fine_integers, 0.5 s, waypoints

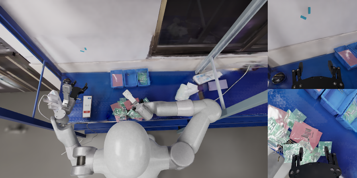R 337 -42 100, 43 13 -89, 67 -71 22, 59. L 463 333 197, 93 -23 -27, -24 -97 -1, 71. Camera 37 -11 1163, 36 -1 -93, -3 -100 0
33677,-4237,9969,27646,11812,7132,5947,46306,33331,19703,23835,-3044,18024,7060

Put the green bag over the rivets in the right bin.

27162,-581,8067,27087,12981,6163,5934,46306,33331,19703,23835,-3044,18024,7060
